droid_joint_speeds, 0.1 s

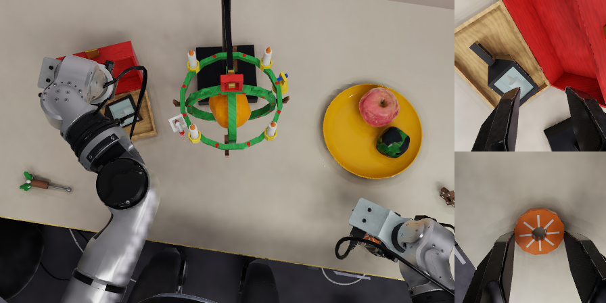R joints -29 -81 33 -4 13 31 64, 226 -277 15, 6 17 -98, 95 -32 0, 40. L joints -105 10 104 26 14 56 64, 380 251 115, 29 14 -95, 96 -6 29, 37. Camera 136 -17 828, 23 5 -97, 19 -98 0

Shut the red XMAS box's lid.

[0.01, -0.01, 0.00, 0.03, 0.00, -0.04, 0.01, 1.00, 0.10, 0.06, -0.45, 0.29, 0.13, 0.27, -0.29, 0.56]
